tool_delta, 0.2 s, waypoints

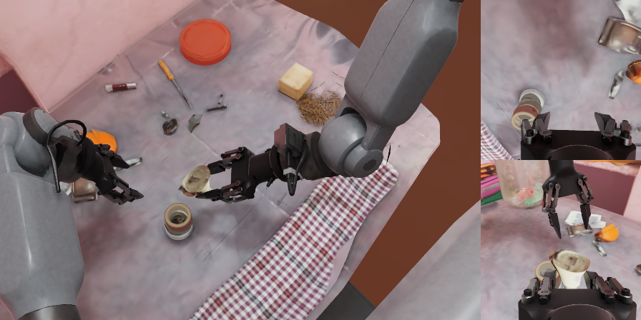R -73 846 373, -81 59 2, 2 -1 100, 44. L -207 866 390, 35 92 19, -47 0 88, 72. Camera 968, 0 89 45, 100 0 0

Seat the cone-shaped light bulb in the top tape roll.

R509483509501510501456 L500500500499500500501
